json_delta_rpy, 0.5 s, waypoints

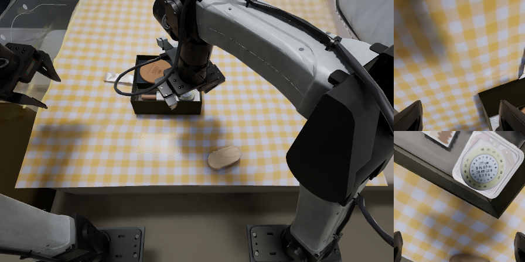R 331 15 129, 2 13 -99, 52 -85 -10, 97. L 317 325 175, 8 -16 -98, 96 -26 12, 66. Camera 48 0 551, 41 -1 -91, -2 -100 0

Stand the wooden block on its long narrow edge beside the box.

{"right": {"position": {"x": -66.3, "y": -55.2, "z": -2.5}, "rotation": {"roll": -8.7, "pitch": 11.3, "yaw": -7.1}, "grip": 1.00}, "left": {"position": {"x": 0.1, "y": 0.0, "z": 0.2}, "rotation": {"roll": 0.0, "pitch": -0.1, "yaw": 0.0}}}
